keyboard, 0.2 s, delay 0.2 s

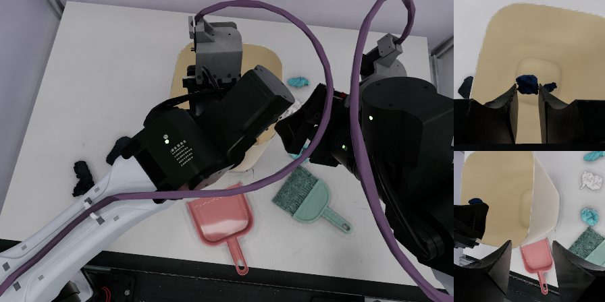R 122 435 163, -28 63 73, 90 43 -3, 54. L -17 462 232, -9 54 84, 100 3 8, 28. Camera 746, 1 96 28, 100 -2 0

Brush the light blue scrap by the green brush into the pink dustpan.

R> d3 f2 s2 k1 e1 x1 L> d1 f1 x5
